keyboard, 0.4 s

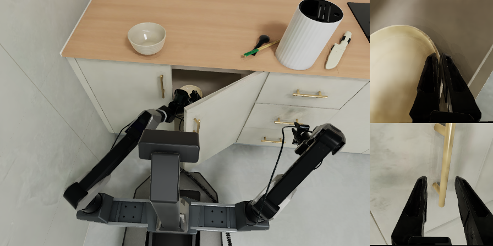R 565 916 557, 6 45 89, -2 89 -45, 32. L 85 934 721, 66 45 60, 51 31 -80, 6. Camera 797, 1 85 53, 100 -2 0

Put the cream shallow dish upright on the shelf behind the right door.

R> d4 f6 w5 e1 x1 L> f3 z25
